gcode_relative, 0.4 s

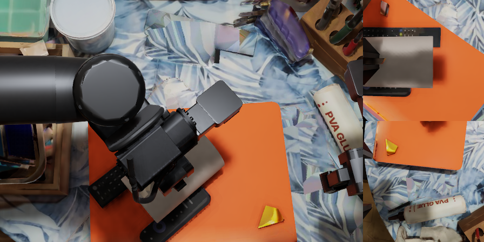R 240 -250 228, 0 0 -100, 13 -99 0, 62. L 275 22 165, 0 0 -100, -79 -61 0, 9. Camera 140 1 998, 25 -1 -97, -5 -100 0

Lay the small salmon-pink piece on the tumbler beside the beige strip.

T1 G91 G1 X0.0 Y0.0 Z0.0 A0.0 B0.0 C0.0 S61.8
T2 G91 G1 X0.5 Y-0.3 Z-0.1 A0.1 B-0.2 C0.4 S20.7
